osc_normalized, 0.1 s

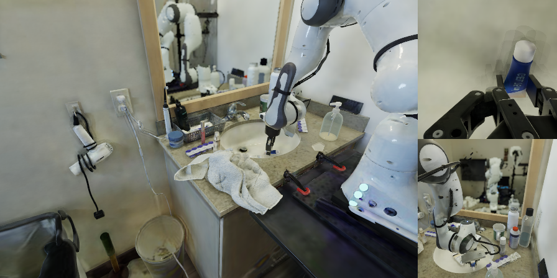R 475 -133 -112, 3 -5 -100, -52 86 -5, 32. Camera -99 616 512, 72 -46 -52, -55 -84 -1

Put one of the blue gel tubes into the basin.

[-0.001, 0.000, 0.003, 0.004, -0.001, -0.001, 1.00]
